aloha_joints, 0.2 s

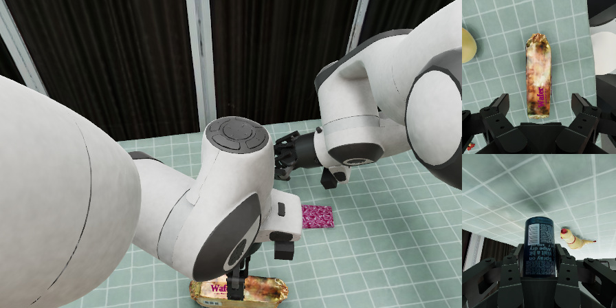R joints 2 35 4 -114 89 134 -6, 625 -54 75, 27 77 -57, -94 33 -1, 38. L joints -2 -6 -36 -154 -7 149 18, 333 5 132, 0 0 -100, -100 8 0, 80. Camera 36 5 755, 67 2 -74, 0 -100 -2
[-0.029, -0.103, -0.629, -2.680, -0.113, 2.595, 0.315, 0.94, 0.039, 0.616, 0.074, -1.983, 1.547, 2.343, -0.104, 0.44]

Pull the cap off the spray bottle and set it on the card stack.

[-0.031, -0.097, -0.637, -2.653, -0.104, 2.574, 0.262, 0.94, -0.005, 0.561, 0.061, -2.079, 1.546, 2.307, -0.162, 0.17]
